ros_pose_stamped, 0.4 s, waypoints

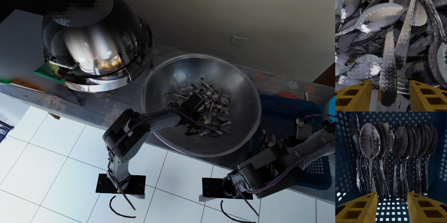R 134 -454 150, 16 -5 -99, -21 -98 2, 32. L 326 -79 58, 46 -28 -84, -56 -83 -3, 41. Camera -102 12 909, 46 3 -89, 4 -100 -1
right_pose: {position: {x: 0.1342, y: -0.4543, z: 0.1501}, orientation: {x: 0.991, y: -0.104, z: 0.084, w: 0.019}}
right_gripper: {position: 0.0321}
left_pose: {position: {x: 0.3261, y: -0.0793, z: 0.0582}, orientation: {x: 0.918, y: -0.283, z: 0.271, w: 0.070}}
left_gripper: {position: 0.0412}

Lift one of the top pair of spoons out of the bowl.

right_pose: {position: {x: 0.1418, y: -0.4468, z: 0.1813}, orientation: {x: 0.992, y: -0.102, z: 0.075, w: 0.004}}
right_gripper: {position: 0.0329}
left_pose: {position: {x: 0.3323, y: -0.0828, z: 0.0655}, orientation: {x: 0.915, y: -0.283, z: 0.274, w: 0.083}}
left_gripper: {position: 0.0402}
